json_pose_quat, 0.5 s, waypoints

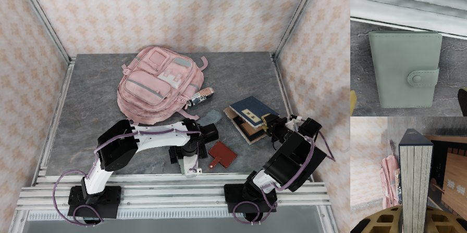R 286 -389 100, 81 41 -41, -37 -17 -91, 14. L 140 -63 45, -1 1 -100, -17 99 1, 96. Camera -176 -11 957, 49 0 -87, -2 -100 -1
{"right": {"position": [0.286, -0.389, 0.100], "rotation": [0.465, -0.712, 0.444, -0.280], "gripper": 0.014}, "left": {"position": [0.140, -0.063, 0.045], "rotation": [0.002, 0.085, -0.996, -0.005], "gripper": 0.096}}

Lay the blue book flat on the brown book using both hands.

{"right": {"position": [0.290, -0.387, 0.082], "rotation": [0.443, -0.722, 0.462, -0.264], "gripper": 0.027}, "left": {"position": [0.136, -0.065, 0.031], "rotation": [0.005, 0.087, -0.996, -0.007], "gripper": 0.097}}
